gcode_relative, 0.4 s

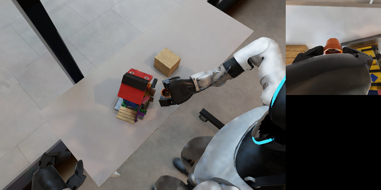R 272 -92 63, 50 -2 -87, 1 100 -1, 37, tips -21 64 130, -23 109 125, -51 43 53. L 294 280 222, 27 -67 -69, 96 27 11, 25, tips 20 64 126, 15 90 124, 47 33 51. Camera 134 191 719, 28 -30 -91, -73 -68 0

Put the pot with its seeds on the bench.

T1 G91 G1 X-25.9 Y41.7 Z44.7 A0.3 B-0.5 C-9.5 S13.5
T2 G91 G1 X0.0 Y0.0 Z0.0 A0.0 B0.0 C0.0 S30.0
